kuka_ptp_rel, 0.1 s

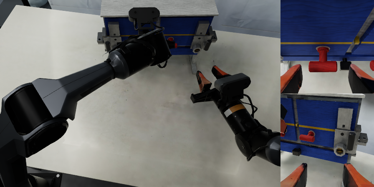R joints 9 93 -24 -14 -54 7, 376 -154 192, 89 43 -15, 44 -90 -1, 48. L joints -48 117 -104 40 64 -68, 455 43 194, 67 12 -73, 17 -99 0, 57. Camera 6 -3 704, 47 6 -88, 14 -99 1

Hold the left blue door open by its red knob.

R: GRIP(48.0)
L: PTP_REL {A1 -1.30, A2 -2.11, A3 0.73, A4 0.11, A5 0.99, A6 -0.21}
L: GRIP(58.2)
